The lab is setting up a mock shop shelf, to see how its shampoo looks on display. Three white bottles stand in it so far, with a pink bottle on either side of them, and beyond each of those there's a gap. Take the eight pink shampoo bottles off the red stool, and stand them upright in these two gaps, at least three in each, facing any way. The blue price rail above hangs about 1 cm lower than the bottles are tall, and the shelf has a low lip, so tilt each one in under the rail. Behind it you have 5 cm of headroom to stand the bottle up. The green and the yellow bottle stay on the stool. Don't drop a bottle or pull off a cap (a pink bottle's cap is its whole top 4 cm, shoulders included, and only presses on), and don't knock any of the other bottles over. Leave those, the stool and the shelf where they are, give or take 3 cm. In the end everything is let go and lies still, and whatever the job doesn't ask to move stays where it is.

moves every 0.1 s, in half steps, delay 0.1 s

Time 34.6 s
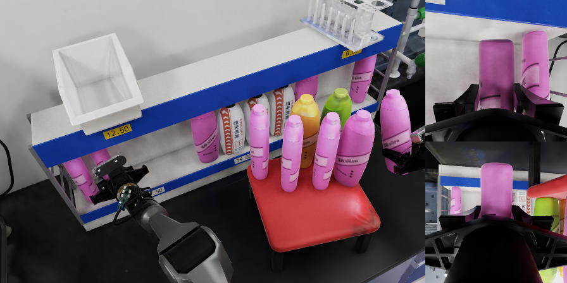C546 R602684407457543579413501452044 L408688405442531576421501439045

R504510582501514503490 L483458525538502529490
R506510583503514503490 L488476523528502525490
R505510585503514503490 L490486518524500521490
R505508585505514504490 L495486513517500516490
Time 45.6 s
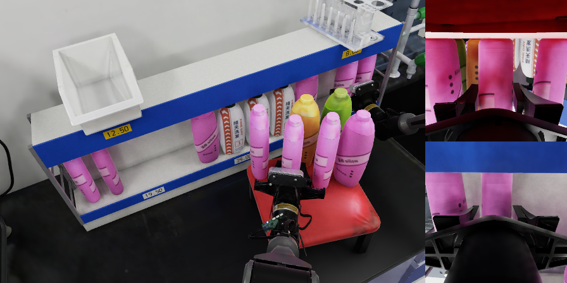C546 R591695484467507594405500467053 L532675390523507597403500523044

R523478431 L473450451507496499490
R523468425508500501500 L457448449512492498490
R524466423508500501500 L448448449514488497490
R521466420 L435448453517484496490
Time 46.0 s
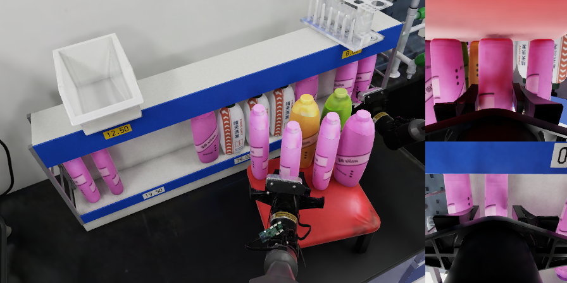C546 R595693471467507594406500467053 L527675381521513597402500521044

R517464418 L427448456519482497490
R514464417504498502518 L420454464519478497490
R510466415502496501518 L417458469516478498490
R507470416502496501509 L416464477513476499490
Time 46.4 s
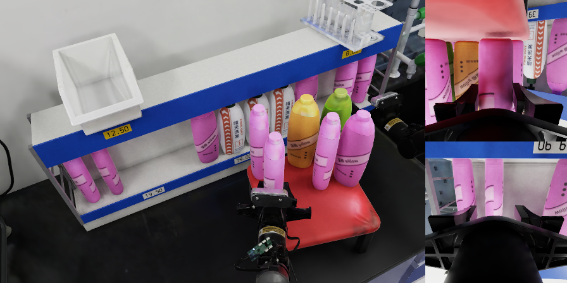C546 R598687460467506594406501467066 L517674375513513598401501513044

R504472415500494500500 L415470481511474500490
R501478416500494500500 L418476489508476501490
R503482416500494500500 L416480493504474500490
R501490416498492499500 L416486497502474501490
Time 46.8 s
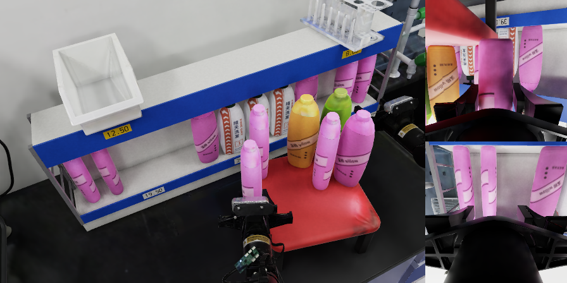C546 R599680446464504593407501464071 L504676371499517599400501499044

R503494416498492499500 L418488498499476502490
R500498418498492499500 L417492501500476500490
R499504417496490498500 L417492506498476499490
R496508418496490498500 L420490514498476499490
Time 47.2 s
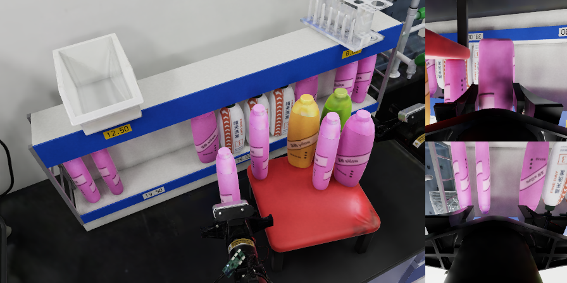C546 R600674432461502592408501461071 L491682369486527595401501485044

R496514418494488499500 L420494518497478501490
R495520420493488497500 L422498521496480500490
R493524421491486496500 L418500519496478500490
R489528419491484496500 L420500520496480500490
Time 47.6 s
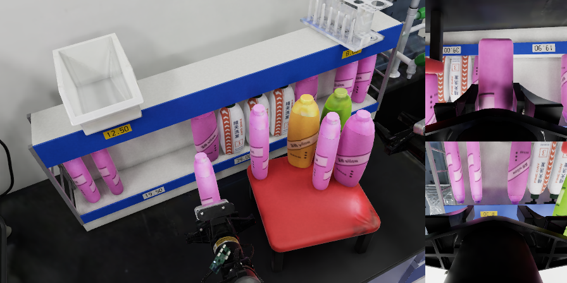C546 R601670416455499589411501455071 L478689369474539588404501472044

R486532420489484495500 L419500522496480500490
R479534422489482495500 L420502525496482498490
R478536423487480495500 L420502525498482499490
R474536428487478495500 L420502525499482502490
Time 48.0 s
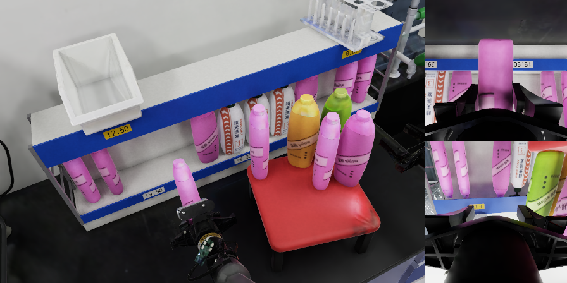C546 R598668403446497584416501446071 L468695370468549581407501463044

R472538429488476493500 L419502526500484500490
R462538432487472490500 L418498528501484503490
R459540439487472490500 L420496529504486502490
R466542462488480488500 L441482527507490505490
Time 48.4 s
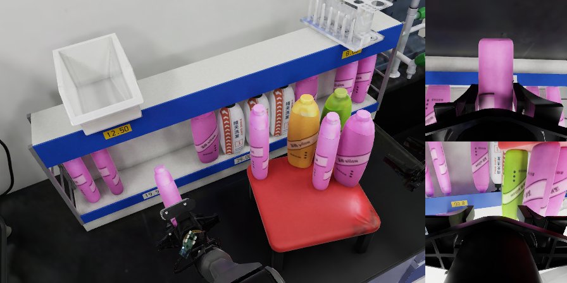C546 R594667389434496575425500434071 L457703372463557573411501454044

R467542471488484488500 L449476528510492507490
R467540475489484489500 L454470532512494507490
R466540477489484489500 L454466532512494507490
R469540480490486487500 L455462529512494507490
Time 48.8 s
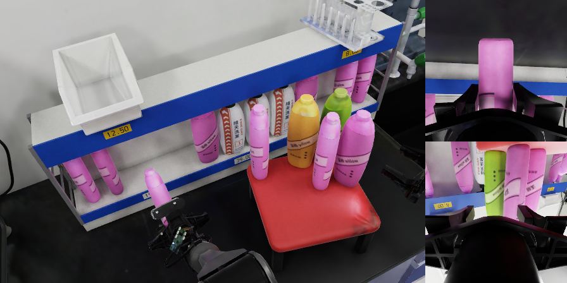C546 R589667383426497567433500426071 L451707374461560570413501451044

R475538487489490489500 L464458524513496510490
R476538490490492487500 L471454522513498510490
R478538495490494487500 L473450523516498509490
R478538495492494488500 L474448526516498509490
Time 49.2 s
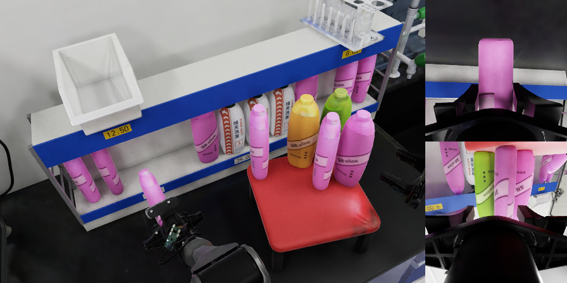C546 R586668379422497563437499422071 L447709376460561568414501449044

R476536496492494488500 L474446526516498509490
R476534496492492488500 L474448526515498511490
R477532497493494491500 L476448525516498509490
R480530500493496491500 L478446521515498511490
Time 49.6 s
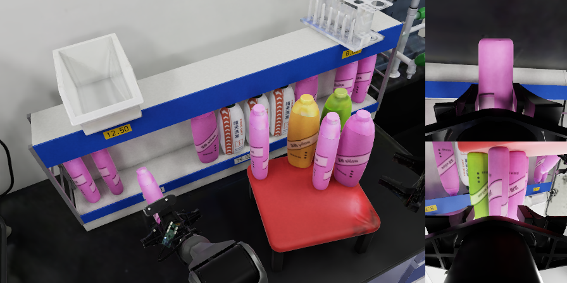C546 R585668377420497560440500420071 L446710378460561568414501449044

R483530504493498491500 L480446516516498509490
R486532507493500491500 L483444514515498511490
R487532510494500489500 L483444514515498511490
R487532510494500489500 L483444514515498511490
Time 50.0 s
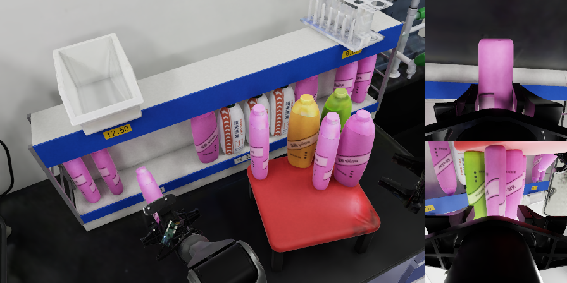C546 R584667377419497559441499419071 L445710378460561568414500449044

R486534507494500489500 L486448513516498509490
R489526506495500491500 L489458511512500507490
R491518505496500494500 L492472508509500504490
R497510503 L497486503
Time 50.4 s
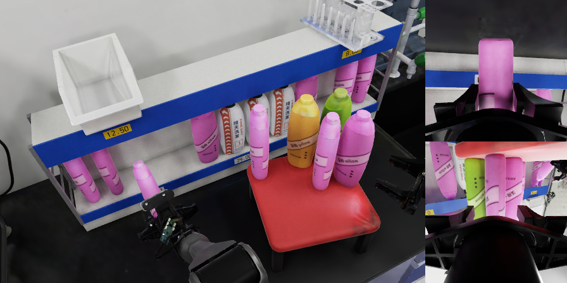C546 R583671377419501559441500419071 L443704380458556571414500449044

R497504501
hold
hold
hold
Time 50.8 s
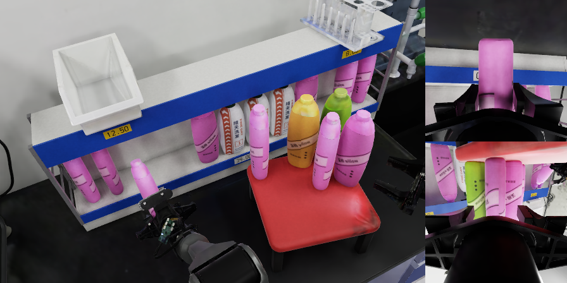C546 R582672378419502559441500419071 L443703380457555572414501448044

hold
L490482519502500501490
L477464538503500503490
L468446554505500504490
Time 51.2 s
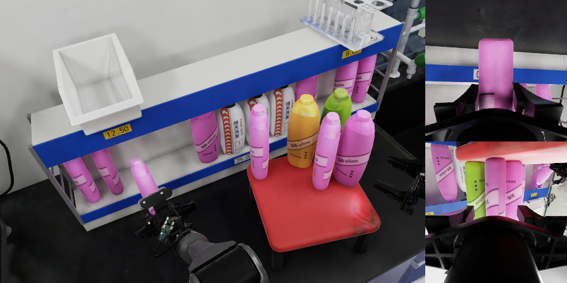C546 R582671378419502559441500419071 L442702382457554572414501448044

L467442558505500504490
L466456553
L469470552
L470468550
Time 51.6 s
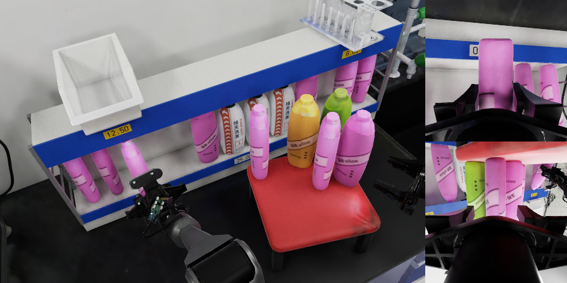C546 R582671378419502559441500419071 L436693392456552573414500448044

L471458548498500499490
L476456542
L478458536498500499490
L479462534506500502490
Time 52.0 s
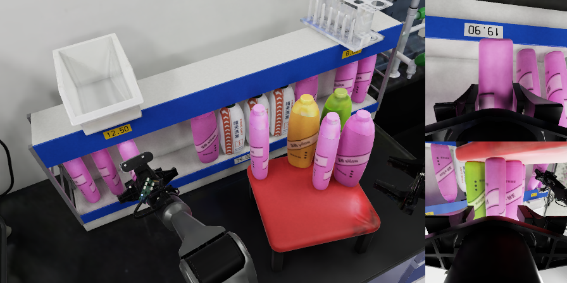C546 R582671378419502559441500419071 L431688400456552573414500448044

L481462533510500507490
L481468533519500510490
L481470533526500515490
L481466533534500521490
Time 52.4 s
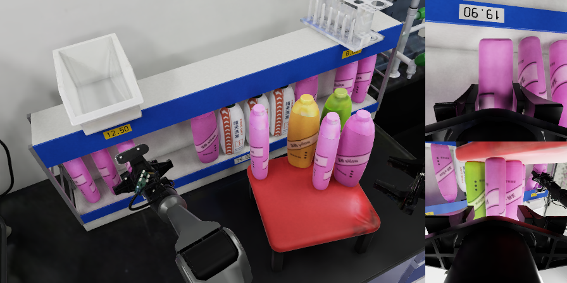C546 R582671378419502559441500419071 L428686405455547575414500448044

L482464532538500523490
L484462528538500523490
L485464526538500523490
L485472524538500523490
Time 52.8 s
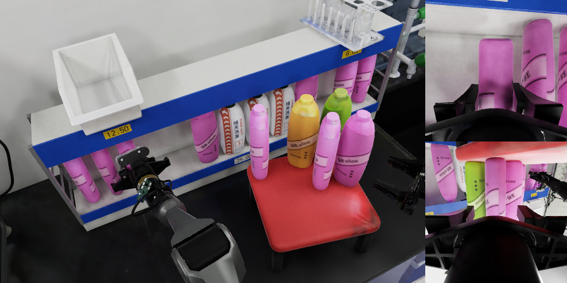C546 R582671378419502559441500419071 L424685411451529582414500449044

L485478524538500523490
L488496519530500517490
L492502514521500513490
L494492508516500509490
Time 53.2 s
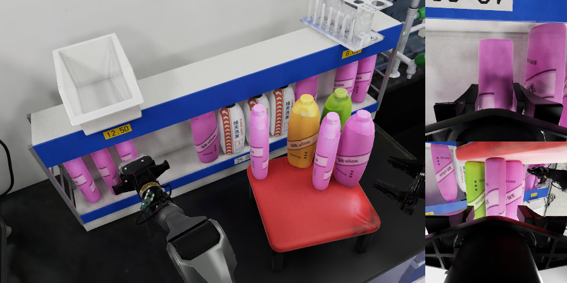C546 R582671378419502559441500419071 L422691415449512585414500449044

L497482507514500508490
L498480506512500507490
L499486502508500506490
L499488502507500505490
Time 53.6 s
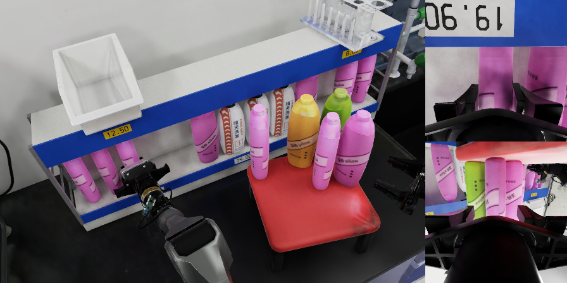C546 R582671378419502559441500419071 L421693416449508586414500449044

L500494500
L500500500
L500506500500500500490
L500508500
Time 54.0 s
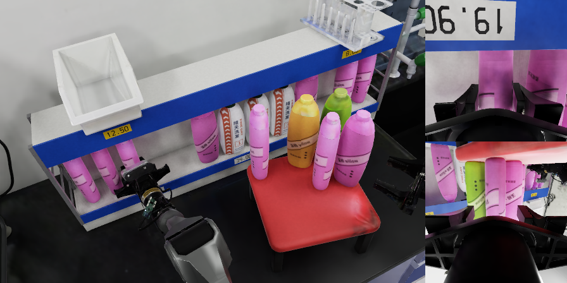C546 R582671378419502559441500419071 L421693416449504586414500449044

L500508500
L501510498
L501510498496500498514
L501510498496500498510
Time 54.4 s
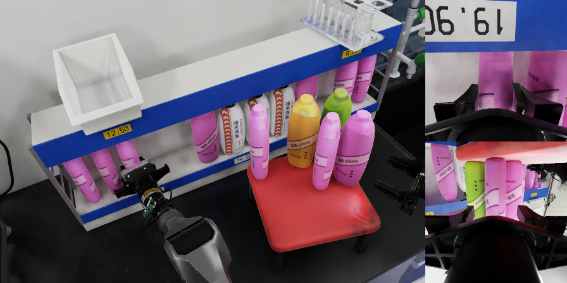C546 R582671378419502559441500419071 L421692417449503586414501449045

L501512498494500498505
L502522496491500496500
L502524496492500494500
L502524496492500494500
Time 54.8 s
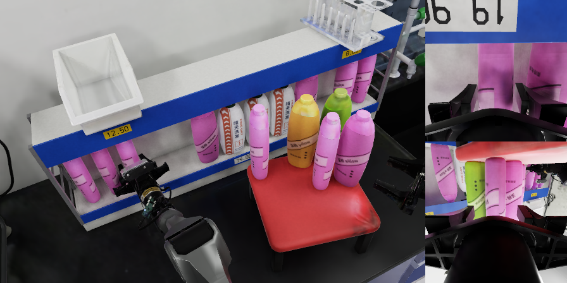C546 R582671378419502559441500419071 L421691417449502586414501449053

L502518496493500497500
L502514496
L501506498
hold
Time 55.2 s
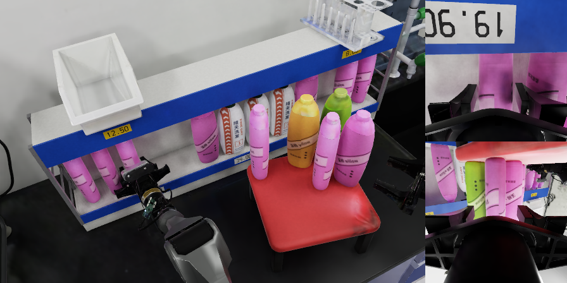C546 R582671378419502559441500419071 L421693417449505586414501449053

hold
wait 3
L512500483
L521500466
L531496448
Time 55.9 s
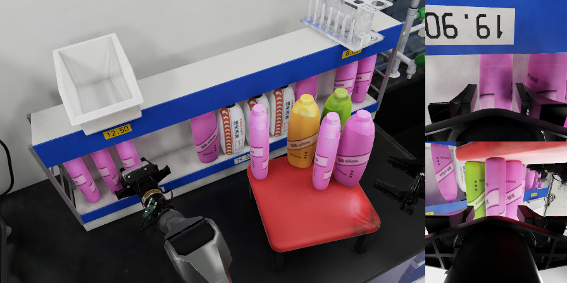C546 R582671378419502559441500419071 L422694415449506586414500449053

L537488438
L544484434
L548482433
L556484441504502502500
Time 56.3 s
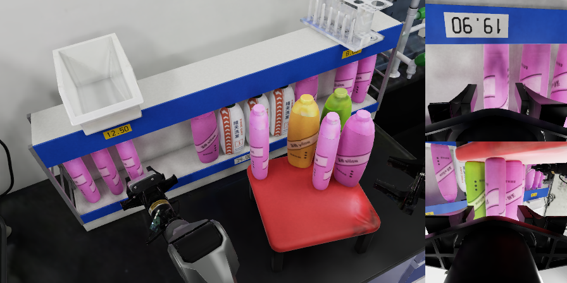C546 R582671378419502559441500419071 L428692404449506586414500449053

L565486449502506501500
L574486460500508500519
L580488465501510498519
L584490471501512498510
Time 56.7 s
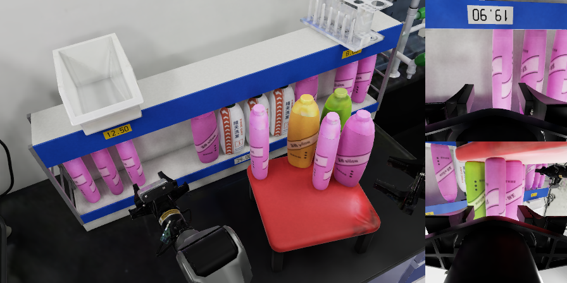C546 R582671378419502559441500419071 L439687395451505587413500451066

L585494473501514498500
L585496475498514499500
L584500477498514499500
L587500480498516499500
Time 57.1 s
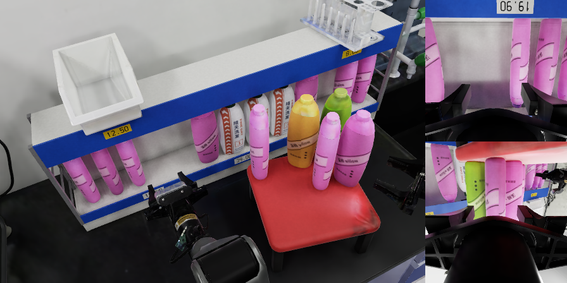C546 R582671378419502559441500419071 L454681389459504591409500459071

L587502480499516497500
L586504482497516497500
L586506482496516498500
L585510484494516498500
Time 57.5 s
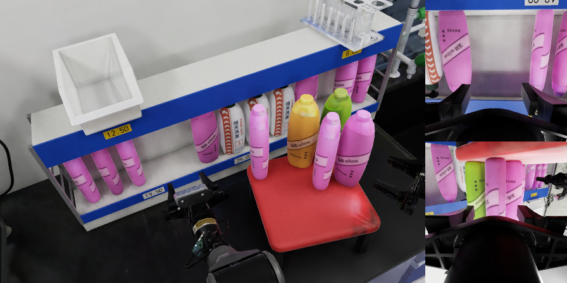C546 R582671378419502559441500419071 L467677385467502594406500467071

L584514486493514497500
L585516490493514497500
L584520492491514496500
L582522496491516496500
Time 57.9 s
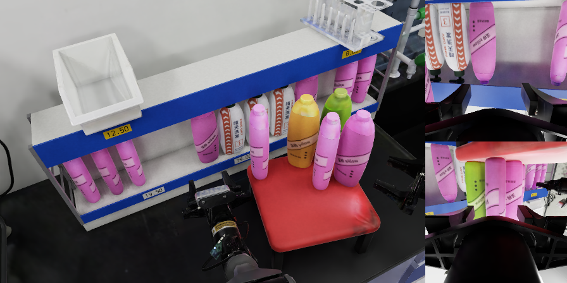C546 R582671378419502559441500419071 L481672382476500597403500476071

L585524499490516498500
L585526504490516498500
L584530507487516499500
L558534507487512499500
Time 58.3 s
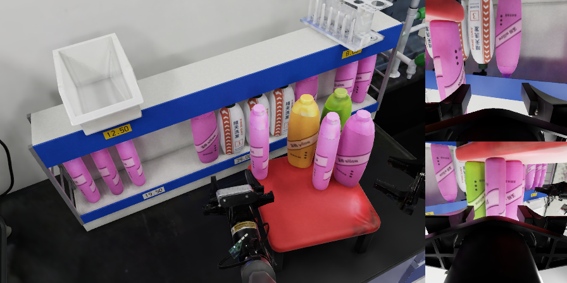C546 R582671378419502559441500419071 L495669380486499599401501486071

L552536511487510501500
L548536514489510500500
L548536514488510502500
L543534516489510500500
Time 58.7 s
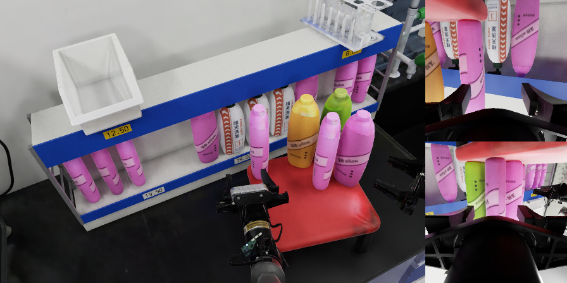C546 R582671378419502559441500419071 L504669380492500600400501492071

L530534515490506502500
L526532515491506501500
L525532517491506501500
L527532518491506501500
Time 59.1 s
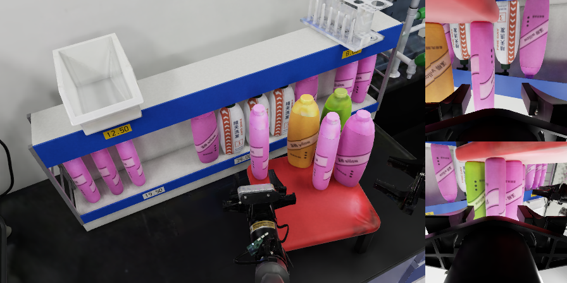C546 R582671378419502559441500419071 L508669380495501600400501495071

L529532519491506501500
L529534519490506502500
L527536518490506502500
L521538518490504502500
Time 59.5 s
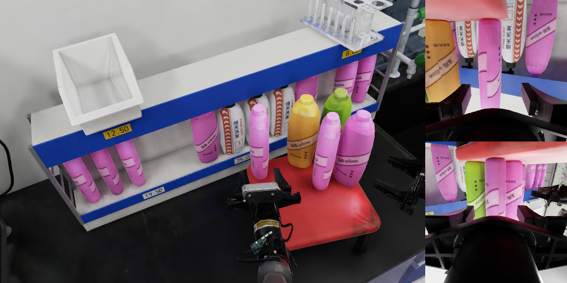C546 R582671378419502559441500419071 L511668380498500600400501498071

L516538518490504502500
L512538518490502502500
L510538517490502502500
L510538517490502502500
L510538517490502502500
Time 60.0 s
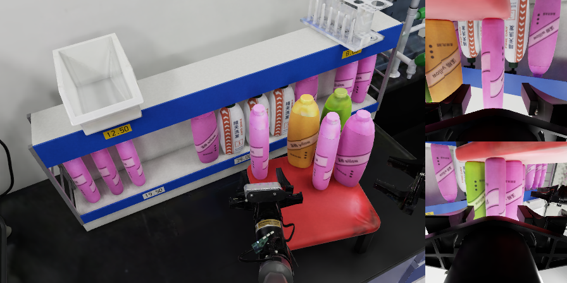C546 R582671378419502559441500419071 L512669381499500600400501499071

L507532514491502501500
L505520509
L503508503
L504504502
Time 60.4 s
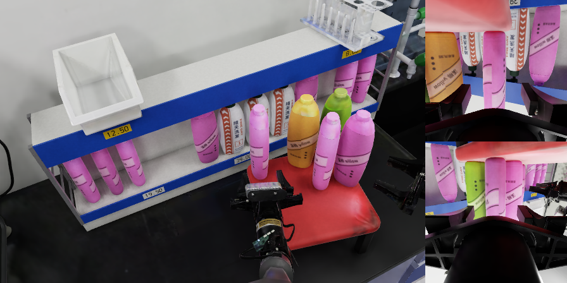C546 R582671378419502559441500419071 L513672382499504600400500499071

hold
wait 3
R483484514504502506500 L501486524504498500500
R467468527508502512500 L501474548507498499500
R450470542508502512500 L500476567507496499500
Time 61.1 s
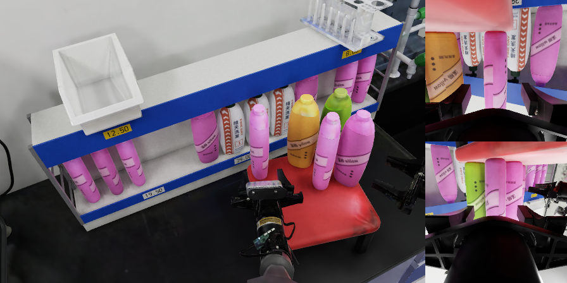C546 R581671379419502559441500419071 L513672385499503600400500499071

R441476547507502509500 L496486575504494500500
R442498545501502503500 L492506569
R448508541500502500500 L487518562496494500500
R460512533498502499500 L484522548495494502500
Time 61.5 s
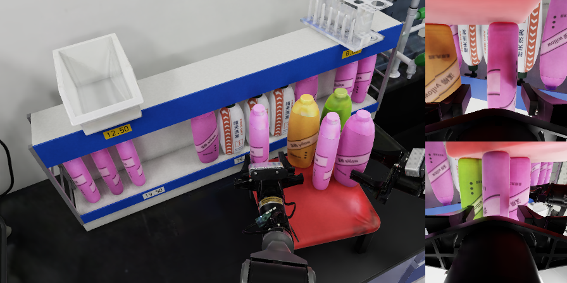C546 R571672386420502560440500420071 L516671397499501600400501499071

R469510526498502499500 L484518537495494502500
R485498515501502503463 L485506520497494501463
R497488507502502505463 L483494508500496500463
R503482503503502508477 L485490500502496501477
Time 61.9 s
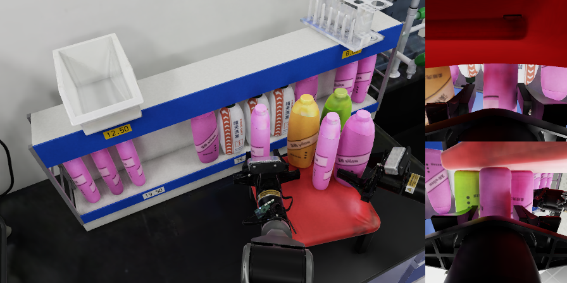C546 R565676390420507560440501420051 L514676403497505600400500497051

R503480499504500506489 L490490498502498501490
R503480499504500506489 L490490498502498501490
R503480499504500506489 L491490496502498501491
R514466502504504506490 L483474488
R526450505505506509490 L478458480504496502490
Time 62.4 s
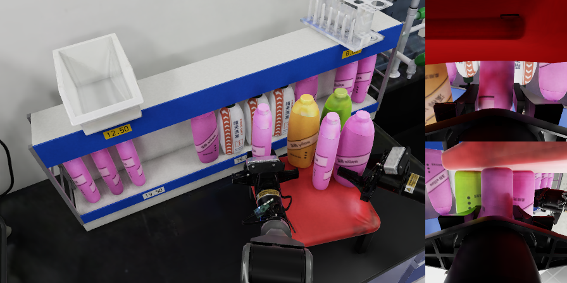C546 R566677390421507560440501420045 L514676403497505600400500497044

R545452511506510507490 L463460469504494500490
R556450517507514509490 L451460462506490501490
R560456528511518511490 L440466457511488500490
R559464534511520511490 L435470455513488501490
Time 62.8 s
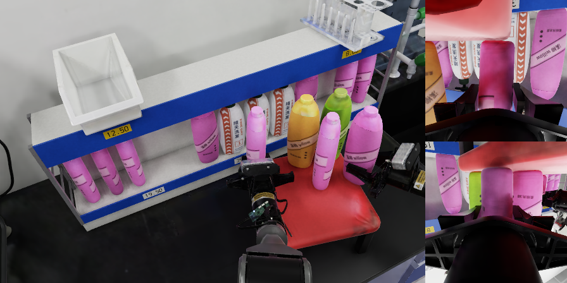C546 R573676392425511565435500424045 L509676399495510599400500495044

R557476544509520508490 L432480456511488500490
R555482550509522508490 L429488459507488499490
R546488555507520505490 L431486464505488498490
R538496560501520503490 L433476469505490498490
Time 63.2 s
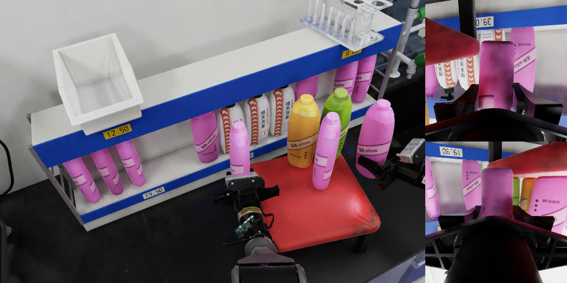C546 R583679399434513574425500433045 L498682391488517598401499488044

R528504562496518498490 L434476476503488497490
R522506566493516495490 L435484479499488497490
R517508568492514494490 L435492483495486496490
R514510569490514493490 L434496487493486497490
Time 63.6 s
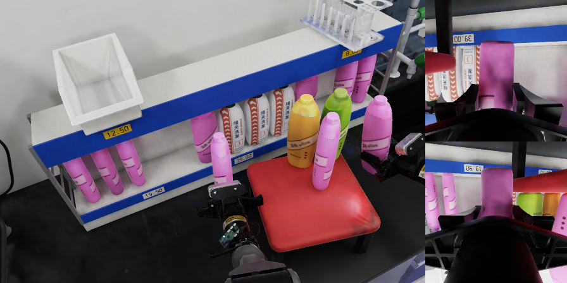C546 R589686408444524579419500442045 L487688386482527595402499482044

R510512567488514493490 L434498491491486496490
R510512569488514493490 L432498497492486494490
R509512571488512493490 L430494505492484494490
R509510576487512495490 L428496511493482495490
